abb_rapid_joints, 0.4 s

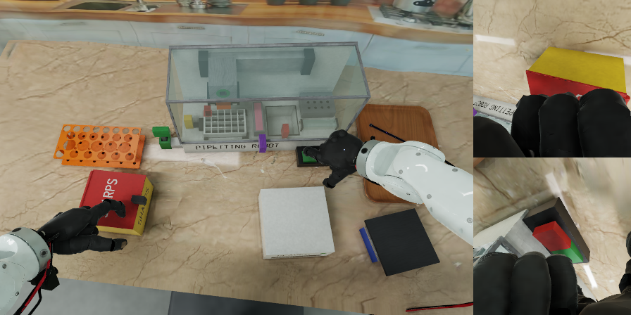R joints -32 -40 0 -79 -48 -17 4, 493 -192 45, -10 5 -99, -85 -53 6, 69, tips -52 -96 188, -34 -191 208, -24 -119 108, -11 -113 98, 0 -120 88. L joints 145 -48 -116 -131 23 6 -34, 261 261 127, -14 -68 -72, 83 31 -46, 62, tips -65 115 201, -51 186 198, -32 128 106, -16 126 95, -5 130 83. Camera 164 13 777, 41 3 -91, 9 -100 1
T_ROB_R: MoveAbsJ [-32.2,-39.6,0.1,-79.1,-48.2,-16.5,4.5], vmax, fine, tool0;
T_ROB_R: g_MoveTo 68.8;
T_ROB_R: Set_thumb [-52.0,-96.5,187.5];
T_ROB_R: Set_index [-34.0,-190.8,207.7];
T_ROB_R: Set_middle [-24.1,-118.9,108.3];
T_ROB_R: Set_ring [-11.0,-113.1,98.4];
T_ROB_R: Set_little [0.0,-120.2,88.3];
T_ROB_L: MoveAbsJ [144.8,-48.1,-116.1,-130.9,22.9,6.0,-33.5], vmax, fine, tool0;
T_ROB_L: g_MoveTo 62.5;
T_ROB_L: Set_thumb [-65.0,115.3,201.0];
T_ROB_L: Set_index [-51.2,186.2,198.2];
T_ROB_L: Set_middle [-32.1,128.0,105.6];
T_ROB_L: Set_ring [-15.7,125.8,94.9];
T_ROB_L: Set_little [-5.2,130.1,83.0];

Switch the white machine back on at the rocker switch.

T_ROB_R: MoveAbsJ [-28.4,-32.3,1.8,-91.6,-44.2,-17.2,12.8], vmax, fine, tool0;
T_ROB_R: g_MoveTo 78.3;
T_ROB_R: Set_thumb [-55.6,-93.9,186.6];
T_ROB_R: Set_index [-38.3,-195.7,207.2];
T_ROB_R: Set_ring [-11.1,-113.3,98.2];
T_ROB_R: Set_little [-0.1,-120.2,88.3];
T_ROB_L: g_MoveTo 64.1;
T_ROB_L: Set_thumb [-64.4,115.5,201.1];
T_ROB_L: Set_index [-50.4,185.4,198.2];
